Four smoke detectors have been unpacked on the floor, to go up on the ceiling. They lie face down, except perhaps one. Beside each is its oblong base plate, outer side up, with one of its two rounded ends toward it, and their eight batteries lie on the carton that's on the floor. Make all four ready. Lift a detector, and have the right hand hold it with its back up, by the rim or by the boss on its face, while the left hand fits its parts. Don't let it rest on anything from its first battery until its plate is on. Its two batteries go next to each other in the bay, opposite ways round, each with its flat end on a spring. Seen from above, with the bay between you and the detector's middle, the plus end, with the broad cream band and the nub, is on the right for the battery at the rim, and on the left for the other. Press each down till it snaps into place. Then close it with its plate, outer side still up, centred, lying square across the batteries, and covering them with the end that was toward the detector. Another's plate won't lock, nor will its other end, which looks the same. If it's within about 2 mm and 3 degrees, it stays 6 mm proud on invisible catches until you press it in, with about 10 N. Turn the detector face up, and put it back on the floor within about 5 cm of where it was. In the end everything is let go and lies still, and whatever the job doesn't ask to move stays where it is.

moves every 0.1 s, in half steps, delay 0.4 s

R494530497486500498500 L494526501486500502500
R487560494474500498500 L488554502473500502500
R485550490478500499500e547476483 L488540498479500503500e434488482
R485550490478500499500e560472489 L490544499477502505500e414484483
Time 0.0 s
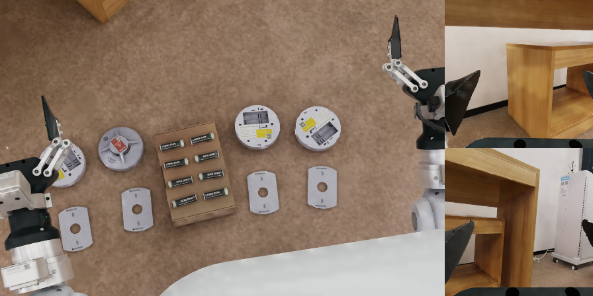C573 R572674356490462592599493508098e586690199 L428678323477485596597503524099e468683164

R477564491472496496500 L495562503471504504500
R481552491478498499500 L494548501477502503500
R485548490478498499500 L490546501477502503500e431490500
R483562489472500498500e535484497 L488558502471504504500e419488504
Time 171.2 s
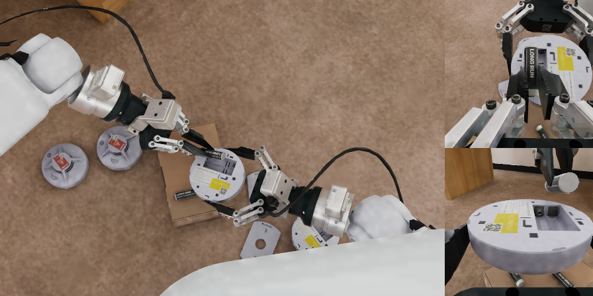C573 R493745315408517535536500593097e608688227 L496737321578556471466499406013e404646275

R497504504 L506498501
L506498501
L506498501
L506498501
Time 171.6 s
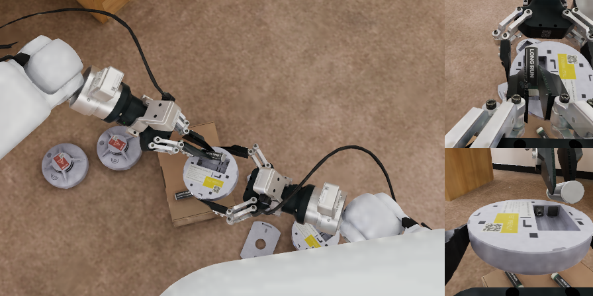C573 R491745316408517535536500593097e607689228 L496738320578554470465499406013e405647276

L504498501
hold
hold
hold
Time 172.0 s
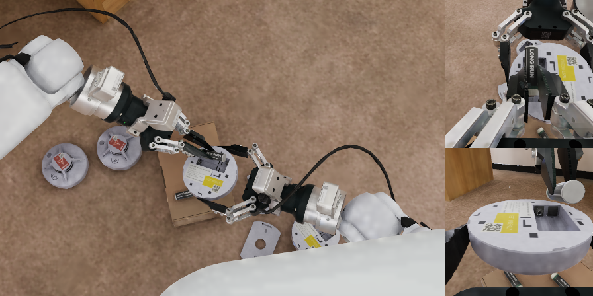C573 R490746316408517535536500593097e606690228 L496738320578554470464499407013e405647276

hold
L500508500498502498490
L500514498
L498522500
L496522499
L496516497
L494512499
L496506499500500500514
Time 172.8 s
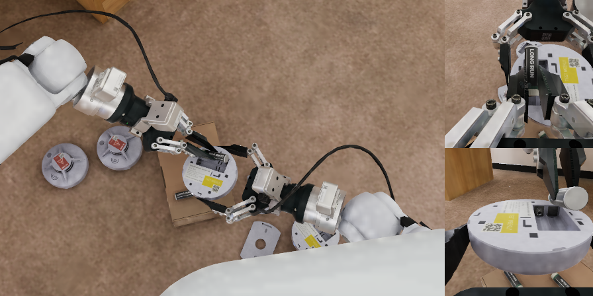C573 R490746316408517535536500593097e606690228 L497739320579553469463500407013e407649276

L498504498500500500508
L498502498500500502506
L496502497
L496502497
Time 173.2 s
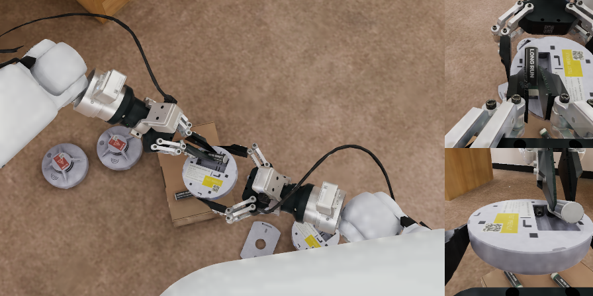C573 R490746316408517535536500593097e606690228 L497742321579553469464500407014e408650277

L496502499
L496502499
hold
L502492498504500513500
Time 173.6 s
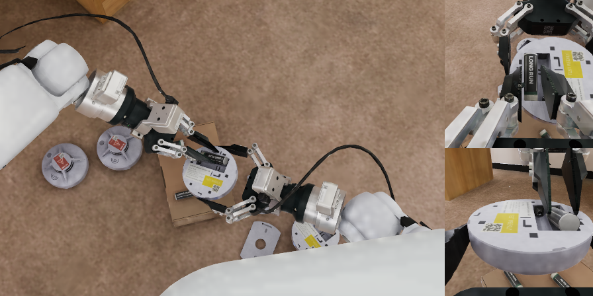C573 R490746316408517535536500593097e606690228 L497742320579553469464500407021e408650277

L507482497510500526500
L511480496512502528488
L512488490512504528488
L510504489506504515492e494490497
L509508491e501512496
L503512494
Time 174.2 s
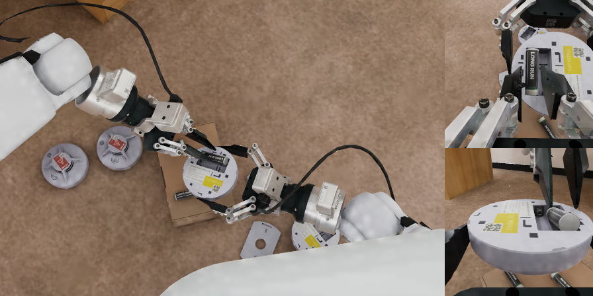C573 R491746316408518535536500593097e606690228 L496741321571565473465499406019e404645276

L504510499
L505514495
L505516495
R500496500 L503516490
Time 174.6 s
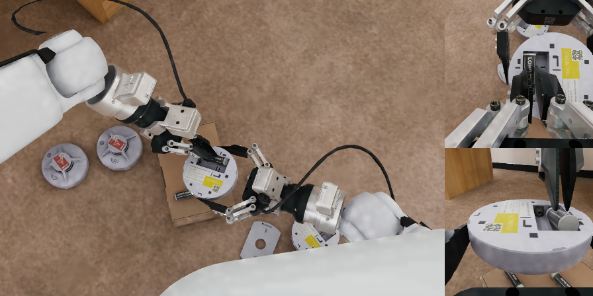C573 R490746316408518535536500593097e606690228 L497741320565572474464499407009e403642276

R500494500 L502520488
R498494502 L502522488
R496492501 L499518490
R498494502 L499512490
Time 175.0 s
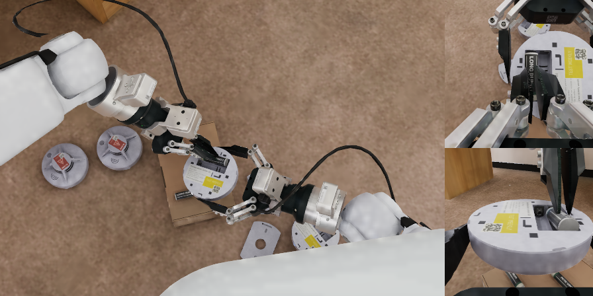C573 R491747316408518535536500593097e606690228 L498743320565572475464500407008e403642277

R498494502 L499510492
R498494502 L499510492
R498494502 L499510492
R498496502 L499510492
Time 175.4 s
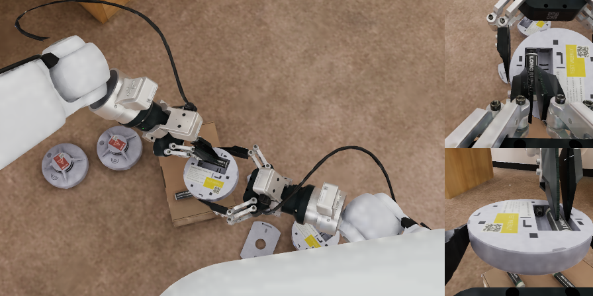C573 R491747316408518535536500593097e606690228 L498744320565572475464500407008e403643276

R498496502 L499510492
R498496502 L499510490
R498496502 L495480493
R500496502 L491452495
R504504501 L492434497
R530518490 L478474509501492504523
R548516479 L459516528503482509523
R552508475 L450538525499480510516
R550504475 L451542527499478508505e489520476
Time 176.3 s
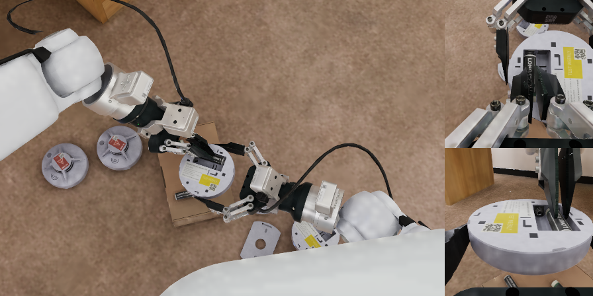C573 R489743316407515535535499594097e606690228 L496740320564572475464499407008e402641276

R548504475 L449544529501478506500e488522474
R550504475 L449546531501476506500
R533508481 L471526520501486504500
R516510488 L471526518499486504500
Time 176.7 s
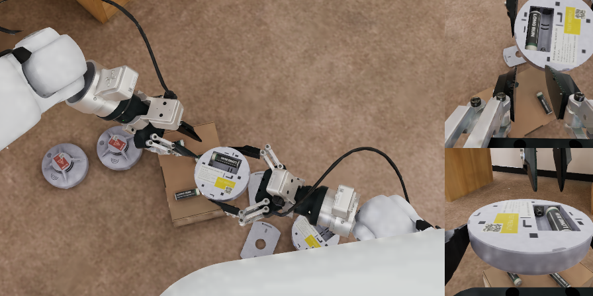C573 R496743315408516536536499593097e610687226 L490739324563575481473498404030e398638273

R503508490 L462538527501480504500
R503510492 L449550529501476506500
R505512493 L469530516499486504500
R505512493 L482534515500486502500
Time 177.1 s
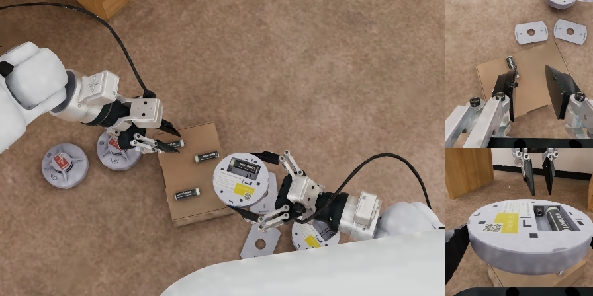C573 R504742312408516536536499593097e616683223 L481748329562578490487498401031e396641269

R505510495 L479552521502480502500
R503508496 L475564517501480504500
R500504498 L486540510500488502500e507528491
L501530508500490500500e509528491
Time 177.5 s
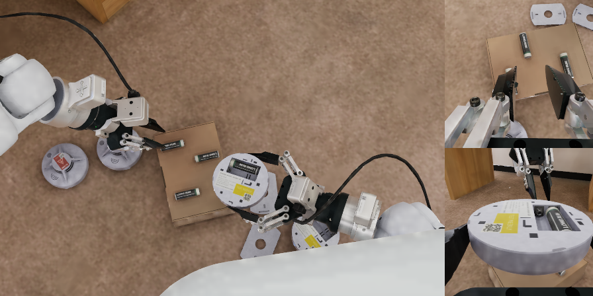C573 R504742311408516535536499593097e616683223 L473756334560580499501498400031e396644267

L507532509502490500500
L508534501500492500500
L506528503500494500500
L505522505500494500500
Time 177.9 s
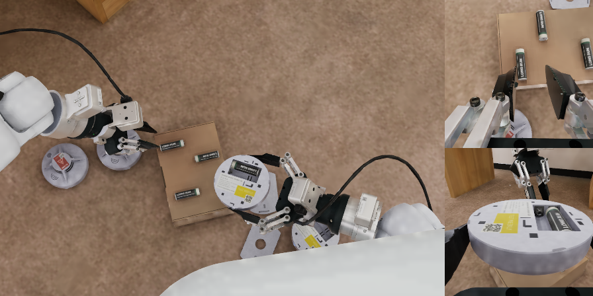C573 R504743311408517535536500593097e616683223 L468765337557582507513499401031e397649265

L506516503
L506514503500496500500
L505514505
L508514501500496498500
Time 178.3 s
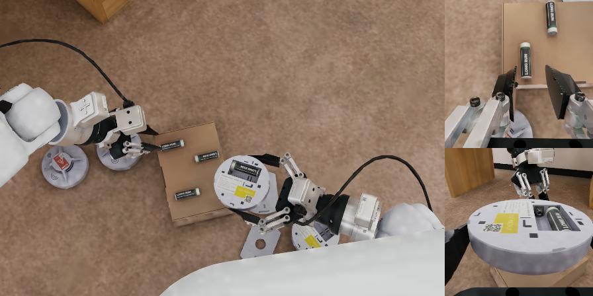C573 R504743311408517535536500593097e616683223 L469771337556582510518500402031e399653265

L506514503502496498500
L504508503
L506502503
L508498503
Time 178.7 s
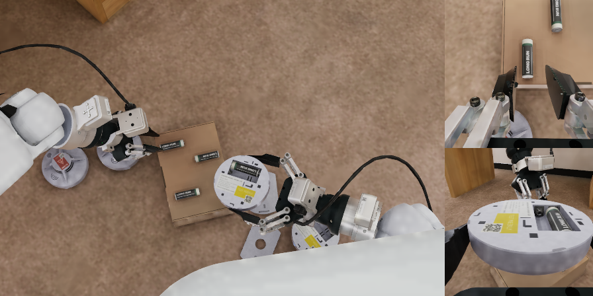C573 R504743311408517535536500593097e616683223 L469775338556582512521500402031e400655265

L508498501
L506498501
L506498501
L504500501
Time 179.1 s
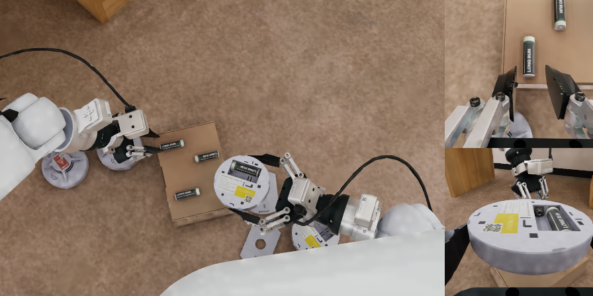C573 R504743311408517535536500593097e616683223 L469776338556582513523500403031e400656264

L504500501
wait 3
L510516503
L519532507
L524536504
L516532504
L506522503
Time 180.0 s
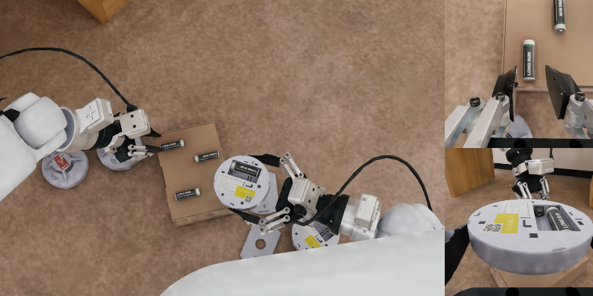C573 R504743311408517535536500593097e616683223 L470777338556582513523500403031e401657265

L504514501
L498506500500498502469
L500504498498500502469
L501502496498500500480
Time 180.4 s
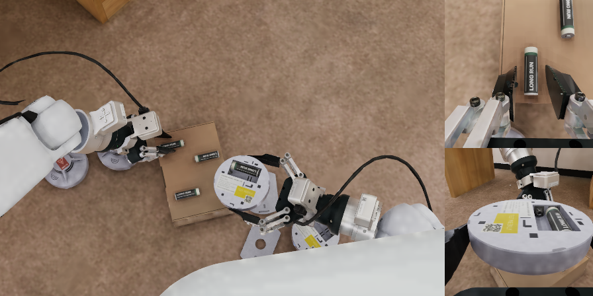C573 R504743311408517535536500593097e616683223 L475782339557581513522500403031e406661267

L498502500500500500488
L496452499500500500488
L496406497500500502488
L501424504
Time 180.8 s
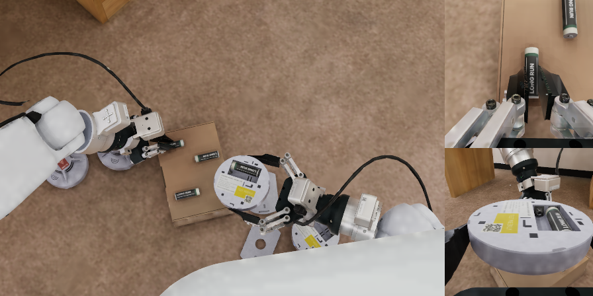C573 R504743311408517535536500593097e616683223 L475784340556582513523500403013e407661267

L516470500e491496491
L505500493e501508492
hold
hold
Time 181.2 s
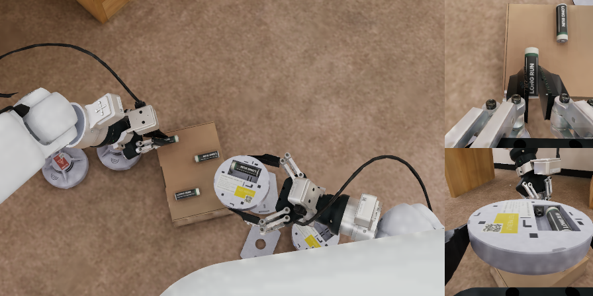C573 R504743311408517535536500593097e616683223 L473776339554583513524500403013e402656266

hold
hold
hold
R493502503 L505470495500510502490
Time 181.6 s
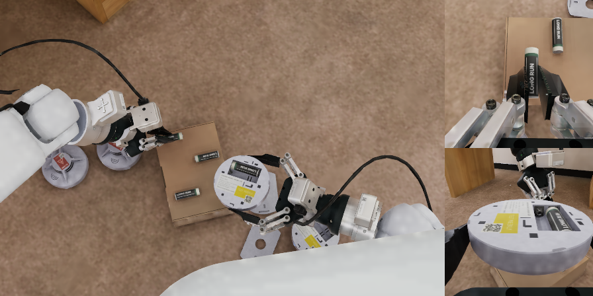C573 R504743311408517535536500593097e616683223 L475772340556582513523500403013e401655265

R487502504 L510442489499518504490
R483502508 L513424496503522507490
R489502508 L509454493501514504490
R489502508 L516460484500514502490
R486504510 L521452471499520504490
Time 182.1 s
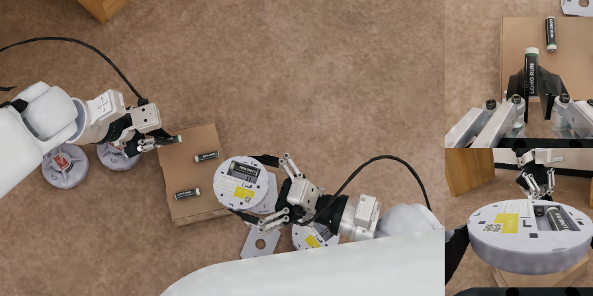C573 R504743311408518535535500594097e616683223 L475770338555583511520499402013e400654265

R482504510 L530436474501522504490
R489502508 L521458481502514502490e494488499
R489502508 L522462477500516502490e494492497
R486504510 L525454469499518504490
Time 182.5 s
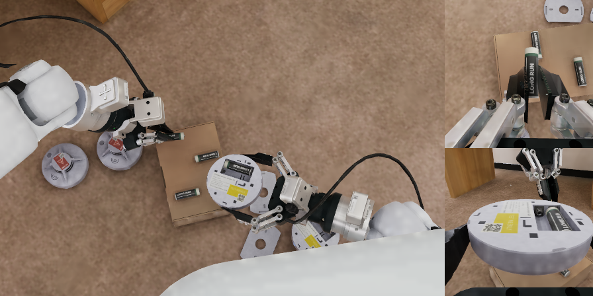C573 R501744312408517535535500594097e614684224 L477758336553585504506500400013e397647266

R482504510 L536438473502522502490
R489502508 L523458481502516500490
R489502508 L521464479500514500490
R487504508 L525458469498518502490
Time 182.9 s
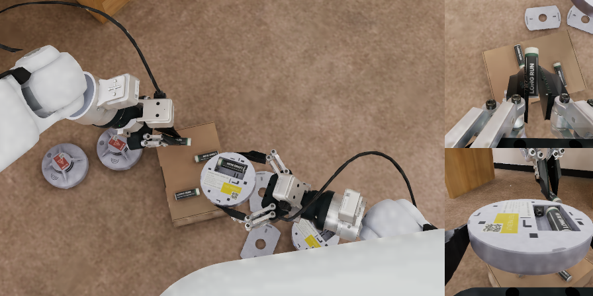C573 R498744313408517535535500594097e612686225 L482748330551586497493500400013e395643267

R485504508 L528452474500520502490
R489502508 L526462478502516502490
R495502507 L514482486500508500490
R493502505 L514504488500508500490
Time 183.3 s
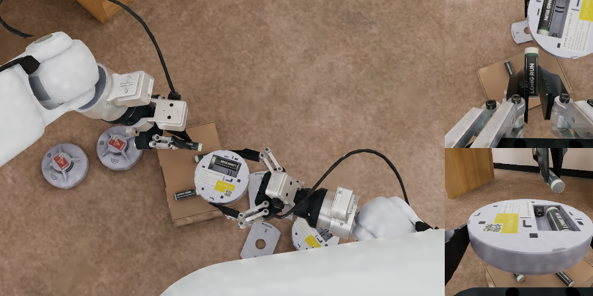C573 R495745314408517535535500594097e610687226 L487739325549586490481500402013e395639268

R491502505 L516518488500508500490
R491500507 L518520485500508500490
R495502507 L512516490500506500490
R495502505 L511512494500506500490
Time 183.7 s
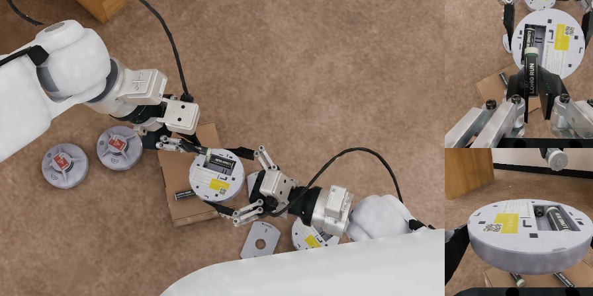C573 R493745315408517535535500594097e608688227 L490732321548587486473500404013e395636270

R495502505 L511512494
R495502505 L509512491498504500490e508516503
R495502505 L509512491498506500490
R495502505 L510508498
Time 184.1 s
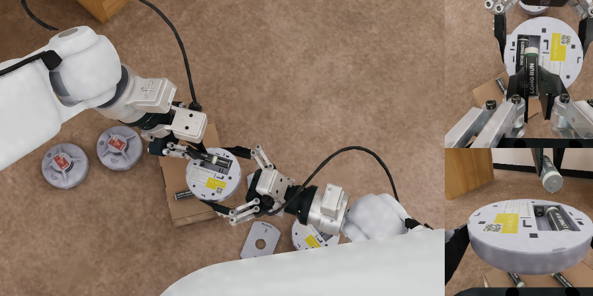C573 R492745315408517535535500594097e607689227 L493736319547587484468500405013e397638271

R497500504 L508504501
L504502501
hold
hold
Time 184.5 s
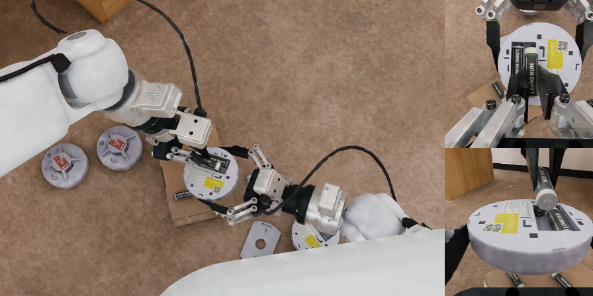C573 R491746316408517535535500594097e607689227 L494738317546587482465499406013e398640272

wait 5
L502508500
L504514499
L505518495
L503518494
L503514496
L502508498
